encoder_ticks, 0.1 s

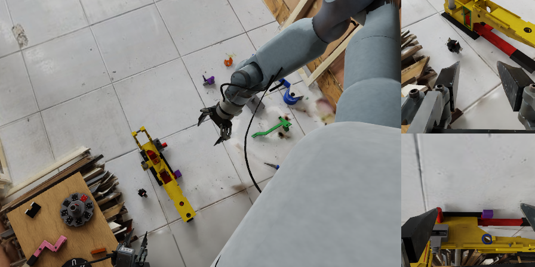R joints -1 26 -92 89 -140 -4 17, 322 -255 101, 14 51 -85, -97 26 0, 90. L joints 85 -43 -10 -96 -12 -5 36, 291 132 145, 35 -74 -57, -91 -42 0, 40. Camera 124 44 1181, 19 -26 -95, -80 -60 0
2033,2342,1001,3058,451,2006,2243,90,3013,1555,1937,957,1915,1995,2456,40

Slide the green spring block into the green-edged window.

2070,2238,969,3165,368,2061,2255,101,3013,1555,1937,957,1915,1995,2456,40
